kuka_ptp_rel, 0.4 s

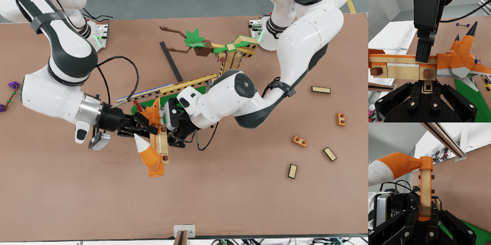R joints -7 25 39 -92 43 139 -5, 655 -83 377, 16 78 -60, 13 -62 -78, 31. L joints 0 56 -62 -71 29 137 40, 649 -46 306, 13 -63 -76, -99 -9 -9, 31. Camera 867 30 1046, -34 -1 -94, 2 100 -2

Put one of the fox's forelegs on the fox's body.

R: GRIP(0.4)
L: PTP_REL {A1 0.56, A2 -0.45, A3 -0.24, A4 -0.69, A5 -0.12, A6 0.01, A7 -0.07}
L: GRIP(0.0)
